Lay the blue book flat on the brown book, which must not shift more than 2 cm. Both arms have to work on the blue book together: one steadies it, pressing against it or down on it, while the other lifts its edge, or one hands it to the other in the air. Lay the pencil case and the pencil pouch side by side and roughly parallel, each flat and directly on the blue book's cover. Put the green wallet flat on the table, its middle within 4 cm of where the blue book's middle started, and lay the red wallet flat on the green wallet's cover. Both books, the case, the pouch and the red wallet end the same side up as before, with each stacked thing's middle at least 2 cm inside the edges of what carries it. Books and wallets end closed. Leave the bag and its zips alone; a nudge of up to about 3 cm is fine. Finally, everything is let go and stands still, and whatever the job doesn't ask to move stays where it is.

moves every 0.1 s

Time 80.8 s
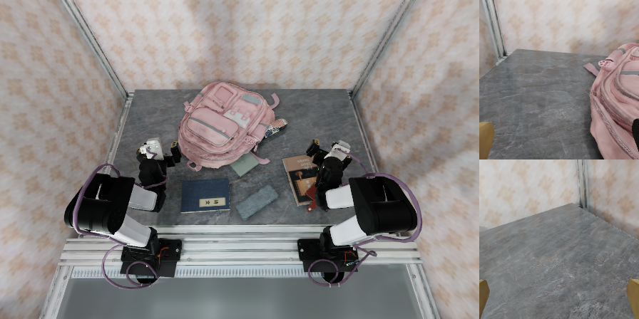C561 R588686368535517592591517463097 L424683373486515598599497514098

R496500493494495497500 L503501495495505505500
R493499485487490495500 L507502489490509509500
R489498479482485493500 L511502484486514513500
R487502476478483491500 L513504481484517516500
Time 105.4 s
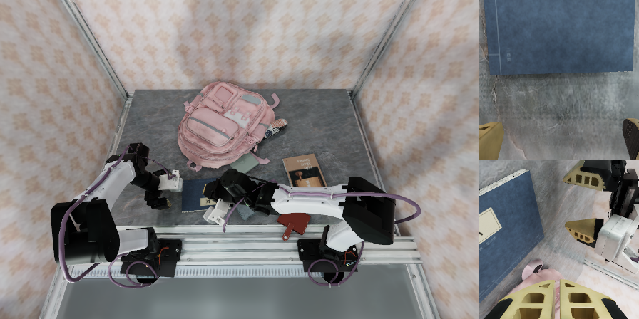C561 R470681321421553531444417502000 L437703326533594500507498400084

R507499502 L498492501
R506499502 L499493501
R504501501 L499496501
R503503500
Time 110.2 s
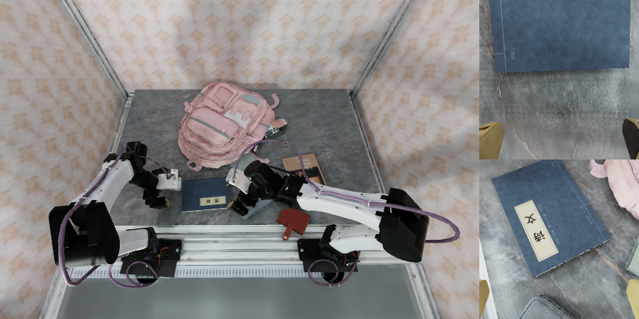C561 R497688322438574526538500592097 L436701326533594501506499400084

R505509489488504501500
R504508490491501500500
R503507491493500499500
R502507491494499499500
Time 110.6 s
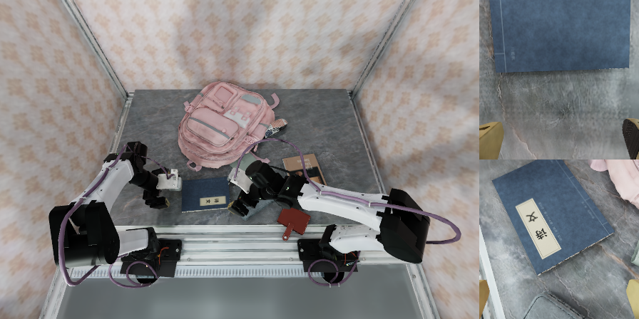C561 R497689321438574524541505591097 L436701326533594501506499400084

R502506492495499499500
R502506493496499499500
R502505495497499499500
R501503497
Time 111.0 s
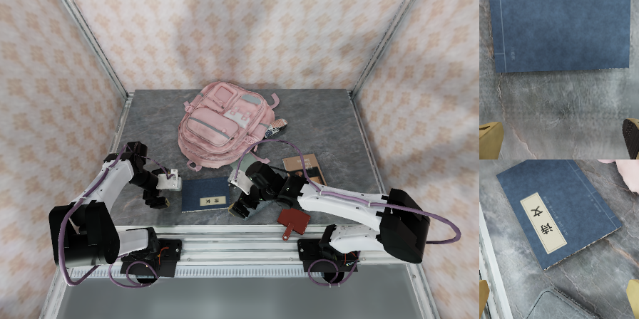C561 R498690319438575521540508591097 L436701326533594501506499400084

hold
hold
hold
hold
R488504508503502505500 L504502510506496499500
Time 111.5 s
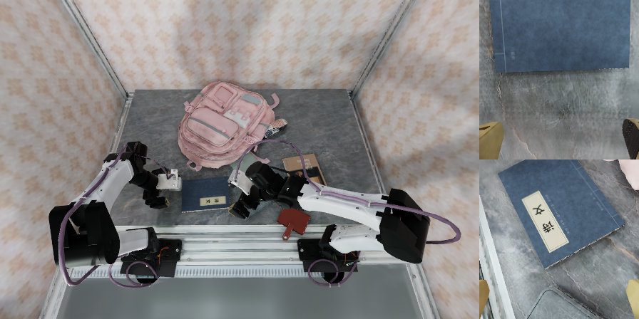C561 R498690319438576520540509591097 L436701326533594502506500400084

R477508514506503509500 L507505520513492499500
R476520514506503508500 L510507517514492499500
R478528513505502506500 L512509508512494498500
R480524512505502505500 L513508502510497498500
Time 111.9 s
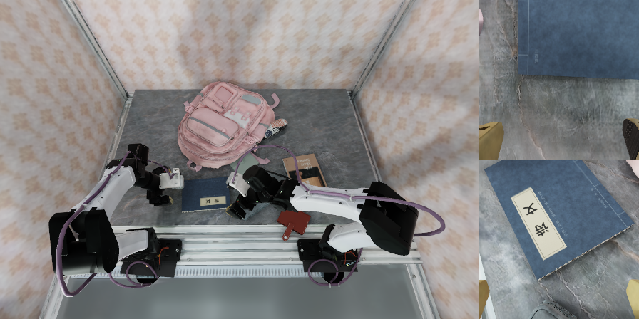C561 R495699321437575521541510590097 L437704330532594514513510401084

R479518512505502505500 L512508499508498498500
R480515509505502504500 L513513496501500499500
R483518506504502503500 L513517495496502500500
R489519503503502501500 L513519495493502500500
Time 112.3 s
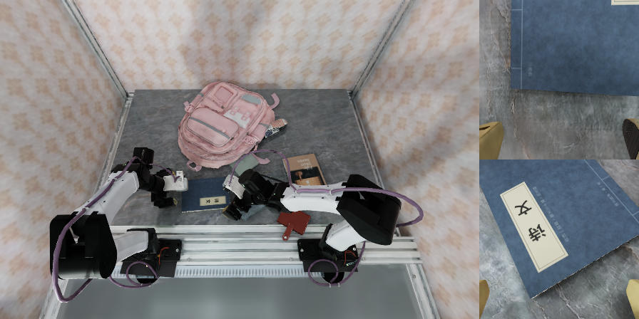C561 R492706321436574521542510590097 L440707330533593514513510401084

R493520502502502499500 L512519494492501500500
R491515502502502499500 L512514495494502500500
R488512502503502499500 L512511496496502500500
R486509502503501499500 L508509496497503500500
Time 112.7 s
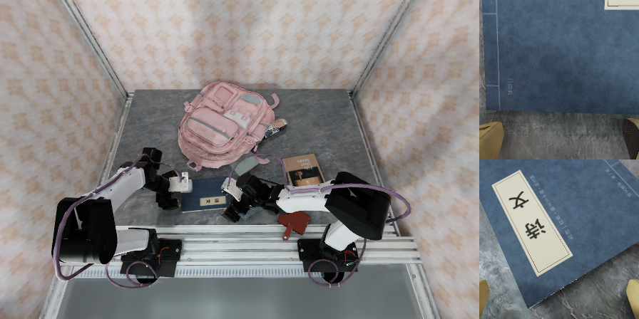C561 R490710321437575522542510590097 L443711328533594506511503401084

R486509501 L506509497497503500500
R484507498500499500500 L504509497497502500500
R482505495499497501500 L504508497497502500500
R478498491499493505500 L504507497498502500500
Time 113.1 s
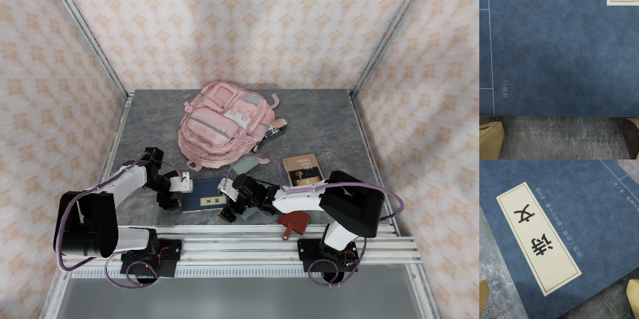C561 R487710321436574522542509590097 L443712328533594504511500401084

R474491488499490508500 L504507496498502500500
R472484488501489509500 L504506496
R469478489503488510500 L504506496
R467469492508487510500 L504506496
R464461495513486510500 L503506496
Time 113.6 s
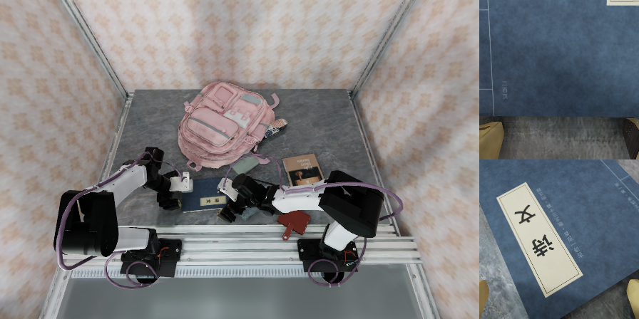C561 R487710321437574522541508591097 L443712328533594503511500401084

R462453496519484511500 L503506496
R460445497526483514500 L503506496
R460443496529481514500 L503506496
R460443495530480515500 L503506496
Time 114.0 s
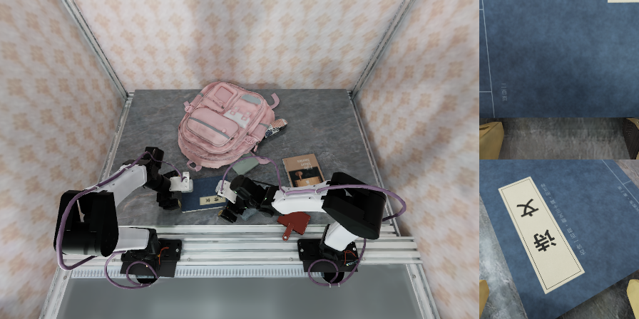C561 R487708322439574528535494593098 L443712328532595503511500401084

R461447493530479514500 L503506496
R462451492530478513500 L504506495499503498500
R463453491530478512500 L505506495499503498500
R463453490530477512500 L505506495499503498500
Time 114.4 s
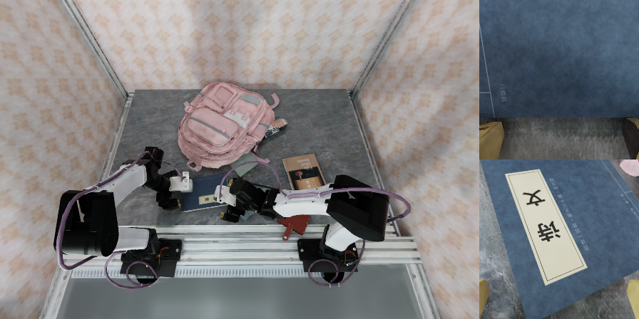C561 R488707322441573535524475594098 L442712329531595503511500401084

R462453490530477512500 L505506495499503498500
R462453491531477512500 L505506495499503498500
R462453492532478511500 L505506495499503498500
R463453493533479510500 L505506495499503498500
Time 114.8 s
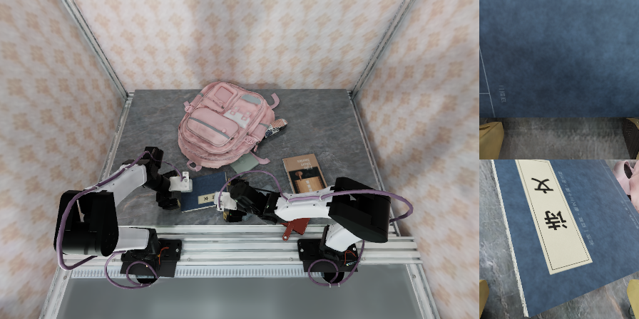C561 R488705323442569543512454588098 L442712329531595503512500401084

R465456493532479508493 L505506495499503498500
R468460492530480506493 L505506495499503497500
R470462493527482505481 L505506495499503497500
R472463493524484504485 L506506495499503497500
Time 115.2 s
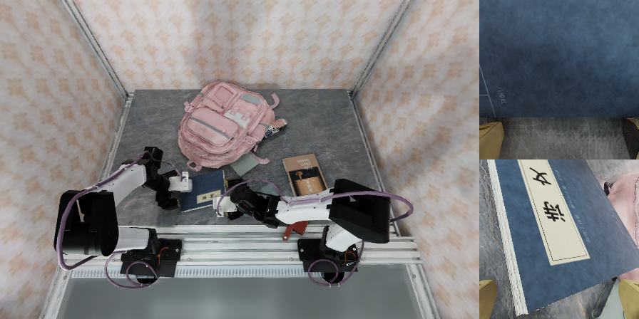C561 R488701326442561554502435576081 L442712329530595503511500401084

R472462494524485504478 L506506495499504497500
R472462493524485503485 L506506495499503497500
R471462492521486504478 L506506495499503497500
R470463490519486505485 L506506495499503497500
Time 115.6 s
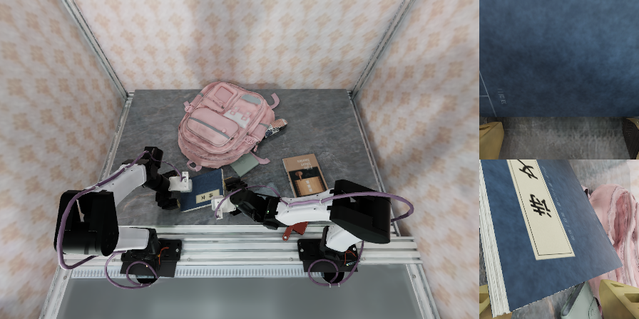C561 R487696329443554562495422563053 L442712329530595503511500401084

R475466491512491509492 L506506494499503497500
R479467491507495513500 L506506494499503497500
R486467496506499515500 L506506494499503497500
R493467501507503514500 L506506494499503497500
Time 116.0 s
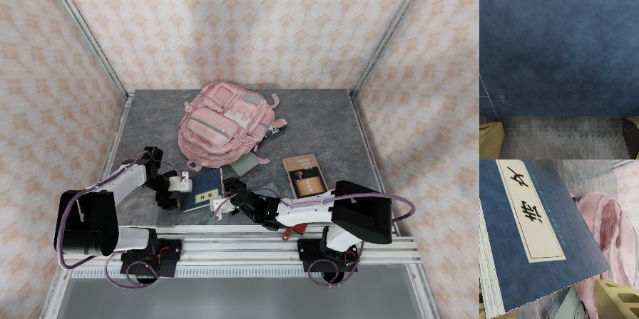C561 R486693329441549564496419559050 L442712329530595503511500401084

R496472502507502512500 L507506494499503497500
R496475504508502510500 L507506494499503497500
R496480503507501508500 L505506495499503497500
R496483502507499506500 L504506495499502498500
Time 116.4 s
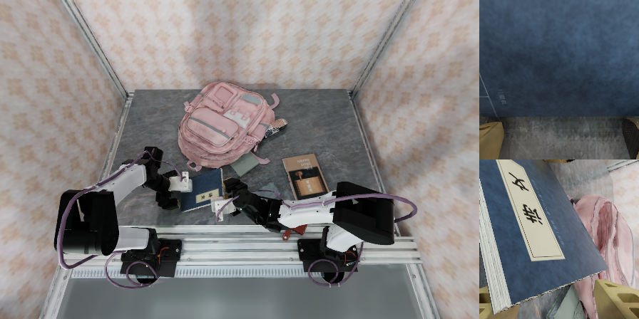C561 R486693328440547564497418557050 L442712329531595503510500401084

R490486497506493502500 L504506495
R483489492504488500500 L504506495
R478487490507483497500 L503506495
R475485490510480494500 L503506495
